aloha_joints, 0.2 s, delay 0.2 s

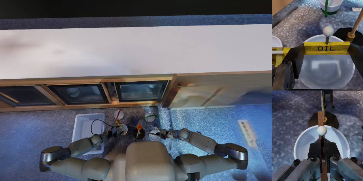R joints -27 13 -57 108 35 2 -22, 280 -166 216, 18 68 -71, 96 -27 -1, 6. L joints 20 -18 73 -101 -48 -16 3, 351 163 200, 46 -68 -58, -83 -56 1, 62. Camera 37 43 1508, 50 -3 -87, -5 -100 1
[0.356, -0.315, 1.274, -1.768, -0.841, -0.277, 0.051, 0.61, -0.475, 0.221, -1.001, 1.892, 0.604, 0.032, -0.383, 0.06]

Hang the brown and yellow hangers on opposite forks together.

[0.266, -0.336, 1.236, -1.764, -0.858, -0.205, 0.180, 0.21, -0.453, 0.211, -0.985, 1.899, 0.620, 0.023, -0.409, 0.00]
